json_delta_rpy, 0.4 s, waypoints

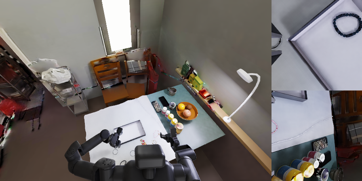R 359 -211 204, 81 15 -57, 17 -99 -3, 107. L 277 254 70, 1 0 -100, -34 -94 0, 23. Camera -74 52 1316, 64 1 -77, -2 -100 -2

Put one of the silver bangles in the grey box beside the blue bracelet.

{"left": {"position": {"x": -43.8, "y": 6.9, "z": -31.9}, "rotation": {"roll": 0.0, "pitch": 0.6, "yaw": -0.2}}}
